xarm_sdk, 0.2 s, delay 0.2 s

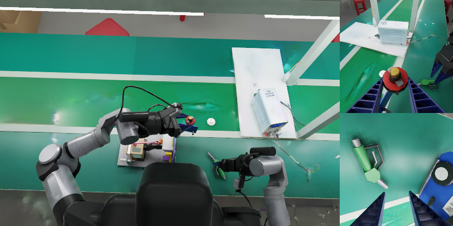R 282 -246 103, 14 46 -88, -24 88 42, 41. L 408 -92 315, 28 -86 -42, -95 -33 3, 41. Camera 30 -11 1227, 41 0 -91, 3 -100 1
right.set_servo_cartesian([282.0, -246.1, 102.6, 154.6, 13.3, -171.1])
right.set_gripper_position(337)
left.set_servo_cartesian([408.0, -92.4, 314.6, 175.8, -65.0, -67.2])
left.set_gripper_position(339)

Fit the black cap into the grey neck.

right.set_servo_cartesian([311.3, -232.5, 142.7, 138.2, 8.9, -179.4])
right.set_gripper_position(327)
left.set_servo_cartesian([434.8, -93.2, 318.4, 143.1, -65.3, -29.7])
left.set_gripper_position(0)
